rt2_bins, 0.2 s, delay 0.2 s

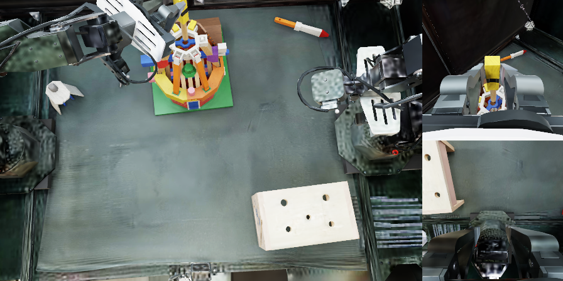R 2 -317 277, 0 0 -100, 100 0 0, 37. L 183 16 373, 60 -63 -50, -73 -69 -1, 19. Camera -191 -26 901, 23 -2 -97, -5 -100 0

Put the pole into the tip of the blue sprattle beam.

0 128 128 128 128 128 128 106 128 129 125 129 128 128 255
